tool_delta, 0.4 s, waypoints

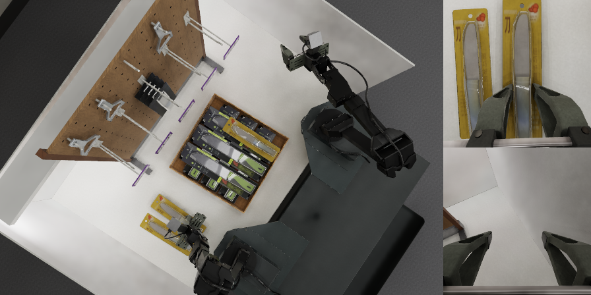R 249 1164 421, -41 56 72, 89 9 44, 69. L -146 1400 -233, -35 91 23, 55 0 84, 28. Camera 1436, 0 100 5, 100 0 0

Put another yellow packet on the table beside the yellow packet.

R500500500500500500500 L487497513501498498472
